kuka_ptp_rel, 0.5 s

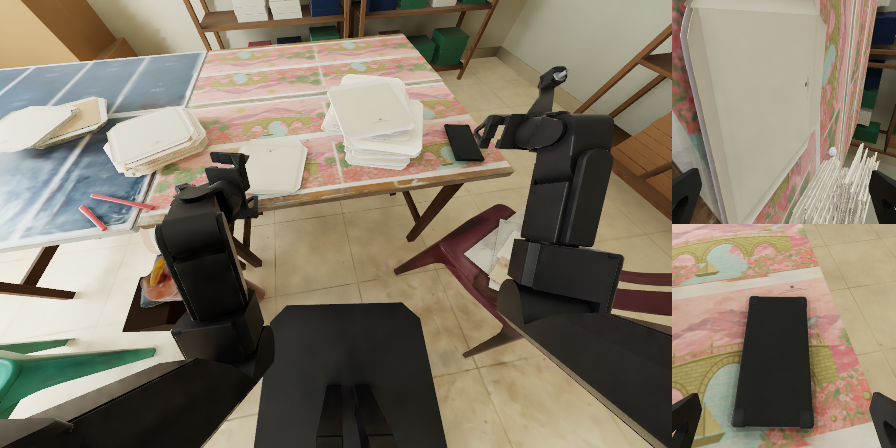R joints -21 23 -12 -99 -23 5 68, 635 -385 99, 82 -5 -56, -6 -100 0, 99. L joints 9 -1 6 130 68 75 -32, 535 231 64, 88 -10 -47, 47 -5 88, 99. Torso joints 160. Base. Camera 218 24 405, 48 0 -88, -2 -100 -1

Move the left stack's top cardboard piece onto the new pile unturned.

R: GRIP(100.0)
L: PTP_REL {A1 -2.56, A2 -0.21, A3 2.27, A4 9.67, A5 0.37, A6 -0.99, A7 -1.47}
L: GRIP(99.7)
